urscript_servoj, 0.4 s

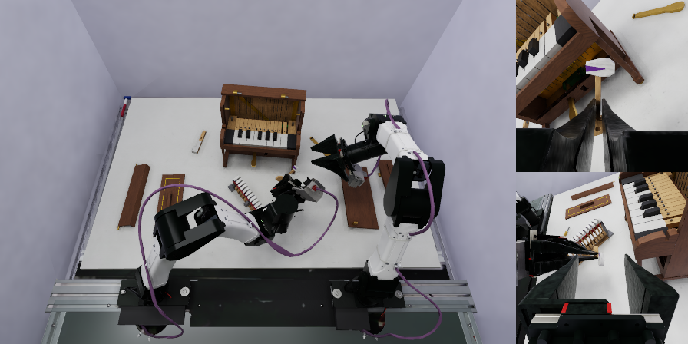R joints -3 114 89 -77 -59 95, 360 -161 196, -5 85 -52, 96 -11 -27, 59. L joints -66 117 58 51 -45 33, 327 -83 127, 94 -34 -10, -32 -71 -62, 5. Camera -159 19 971, 51 -1 -86, 1 -100 1
servoj([-0.0554, 1.9838, 1.5513, -1.3376, -1.0301, 1.6632]) # right
rq_move(94) # right
servoj([-1.1554, 2.0435, 1.0102, 0.8880, -0.7854, 0.5796]) # left
rq_move(243) # left

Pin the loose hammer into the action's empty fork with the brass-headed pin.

servoj([-0.0423, 1.9480, 1.5161, -1.3220, -1.0772, 1.7061]) # right
servoj([-1.1231, 2.0352, 0.9665, 1.1515, -0.6683, 0.7354]) # left
rq_move(255) # left
